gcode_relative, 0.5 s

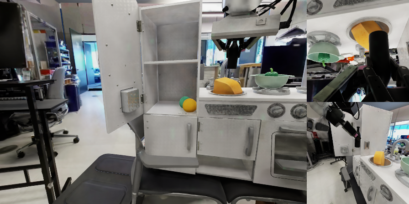R 660 -36 166, 56 -50 -66, 68 73 3, 30. Camera 230 390 130, 93 -29 -23, -30 -95 -4

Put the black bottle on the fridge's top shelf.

G91 G1 X65.9 Y108.2 Z30.9 A-0.3 B0.0 C11.3 S0.0
